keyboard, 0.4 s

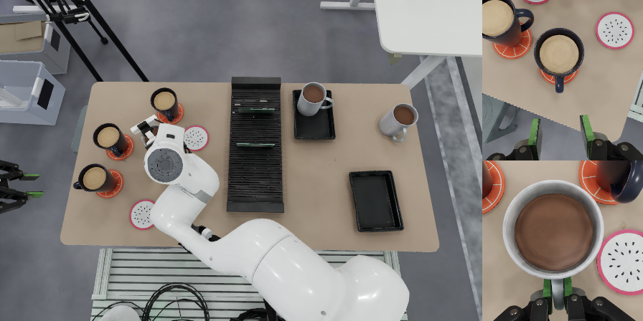R -254 794 264, -29 88 37, 80 0 60, 11. L -563 673 133, 40 90 17, 40 0 -91, 43. Camera 855, -1 96 29, 100 2 0

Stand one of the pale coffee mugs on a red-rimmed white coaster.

R> d1 r3 s1 z31 L> x1
